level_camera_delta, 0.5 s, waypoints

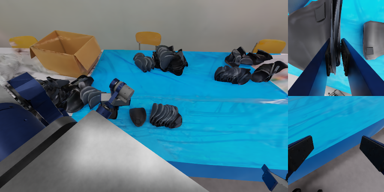R 608 724 146, 41 67 63, 83 2 -56, 86. L -179 693 508, -17 94 28, 98 13 15, 14. Base. Head 35 49. Camera 855, -1 75 66, 100 1 0

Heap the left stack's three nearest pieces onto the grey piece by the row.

R500500500 L655521496515499513486 B500500500 E499500
